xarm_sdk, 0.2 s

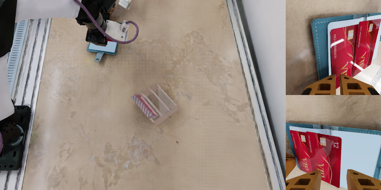R 262 50 47, 7 35 -93, -18 -92 -36, 27. L 258 150 24, -12 -67 -73, -13 -72 68, 0. Camera 382 -537 753, 2 44 -90, 100 -3 1
right.set_servo_cartesian([261.9, 50.3, 46.9, -159.2, -0.2, -11.4])
right.set_gripper_position(251)
left.set_servo_cartesian([258.2, 149.9, 24.0, 137.0, -0.1, -10.4])
left.set_gripper_position(0)

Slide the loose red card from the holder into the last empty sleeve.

right.set_servo_cartesian([260.6, 49.1, 31.1, -160.9, 0.1, -12.4])
right.set_gripper_position(254)
left.set_servo_cartesian([256.3, 149.5, 20.1, 137.7, 0.0, -11.1])
